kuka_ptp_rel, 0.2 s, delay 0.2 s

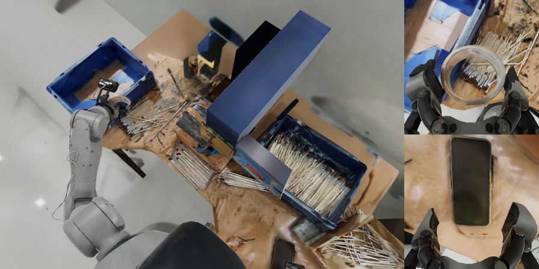R joints -12 11 -22 -135 -23 14 25, 285 -299 61, 49 25 -84, 46 -89 0, 103. L joints 96 -65 -142 -114 56 -5 -78, 310 627 177, 57 36 -74, 48 -87 -5, 96. Camera 180 28 1205, 25 23 -94, 69 -72 0

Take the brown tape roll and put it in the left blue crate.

R: PTP_REL {A1 -0.08, A2 0.09, A3 -0.08, A4 -0.05, A5 -0.13, A6 -0.07, A7 0.11}
R: GRIP(104.1)
L: PTP_REL {A1 0.95, A2 7.00, A3 -0.50, A4 7.15, A5 -4.35, A6 0.15, A7 -0.63}
L: GRIP(55.6)
